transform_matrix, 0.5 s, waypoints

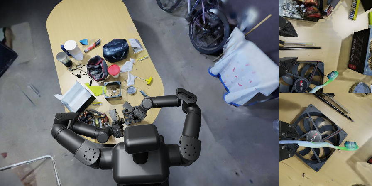R 273 27 77, 7 13 -99, 80 -61 -2, 13. L 231 173 99, 36 11 -93, 28 -96 0, 45. Camera 71 -3 1251, 32 0 -95, -3 -100 -1
right matrix: 0.602 0.795 0.073 0.273 0.785 -0.606 0.125 0.027 0.144 -0.018 -0.989 0.077; gripper: 0.013
left matrix: 0.888 0.285 0.362 0.231 0.265 -0.959 0.106 0.173 0.377 0.002 -0.926 0.099; gripper: 0.045

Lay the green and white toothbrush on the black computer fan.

right matrix: 0.520 0.852 0.063 0.257 0.841 -0.524 0.132 0.023 0.146 -0.016 -0.989 0.076; gripper: 0.000
left matrix: 0.887 0.285 0.362 0.231 0.264 -0.959 0.105 0.173 0.377 0.002 -0.926 0.099
